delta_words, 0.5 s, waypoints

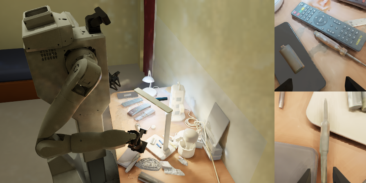R 19 1102 988, 20 88 42, 90 1 -44, 25. L -154 1031 1565, 64 72 -26, -39 1 -92, 57. Camera 1141, 0 56 83, 100 0 0

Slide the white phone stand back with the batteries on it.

R right 2 down 6 tipright 1 close 25 L away 1 tipaway 0 open 1
